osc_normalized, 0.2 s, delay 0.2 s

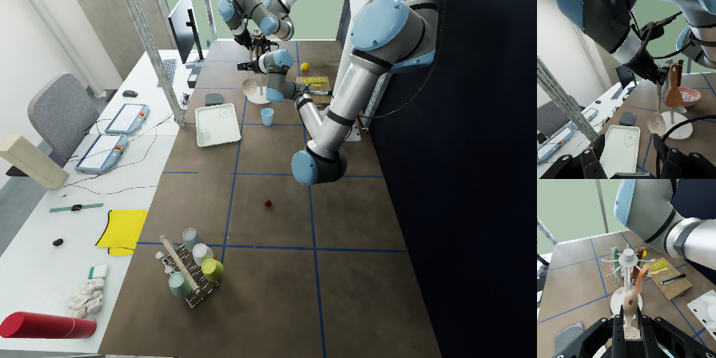R 523 -216 378, -26 -55 -79, -91 41 1, 25. L 525 37 398, 56 -68 -48, -83 -49 -28, 83. Camera 388 1139 999, 2 -58 -81, -100 -2 -1

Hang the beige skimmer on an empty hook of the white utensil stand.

[-0.012, -0.023, -0.009, 0.000, 0.000, 0.000, 0.99, 0.000, 0.000, 0.000, 0.000, 0.000, 0.000, -0.91]
